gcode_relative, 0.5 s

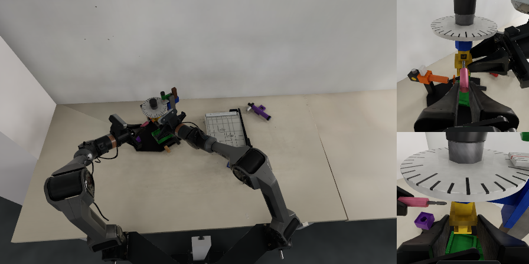R 462 131 148, 67 65 -37, 70 -71 1, 38. L 417 211 164, 63 -67 -39, -73 -69 1, 12. Camera -130 5 992, 53 -3 -85, -6 -100 0

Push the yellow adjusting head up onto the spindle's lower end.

T1 G91 G1 X-0.8 Y0.2 Z0.0 A0.0 B0.0 C0.0 S0.0
T2 G91 G1 X2.0 Y-4.0 Z-0.8 A-0.7 B-0.3 C0.8 S0.0
